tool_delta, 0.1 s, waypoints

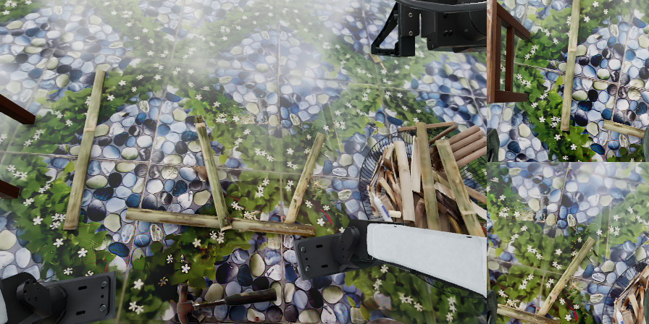R 274 234 300, -9 87 47, 98 0 19, 98. L -383 233 191, -8 88 46, 98 0 18, 98. Camera 689, 10 92 38, 99 -11 0

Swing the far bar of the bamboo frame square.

R499495504500500500460 L497504503500500500466
